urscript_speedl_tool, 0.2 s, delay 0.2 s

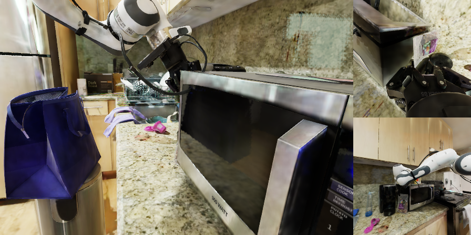R 62 99 611, 53 84 -14, -64 50 58, 50. Camera 307, 1 27 96, 100 -4 0

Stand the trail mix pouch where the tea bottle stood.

speedl(in_tool([-0.021, -0.020, 0.063, 0.12, 0.04, 0.00]), a=5)
rq_move(111)
